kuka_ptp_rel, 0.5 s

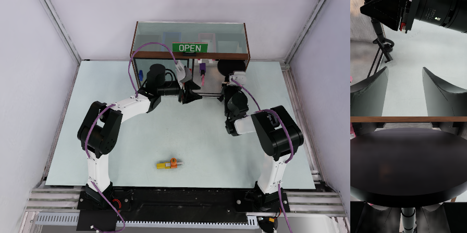R joints 19 109 43 79 21 -5, 488 -199 196, 98 -3 22, -3 -100 0, 15. L joints -29 114 76 28 52 8, 398 -67 194, 14 -98 -10, -99 -14 -1, 45. Camera -169 6 955, 51 2 -86, 2 -100 -2

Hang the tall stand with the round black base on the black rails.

R: PTP_REL {A1 -0.51, A2 1.79, A3 2.64, A4 -0.18, A5 -0.46, A6 0.29}
R: GRIP(0.0)
L: GRIP(46.2)
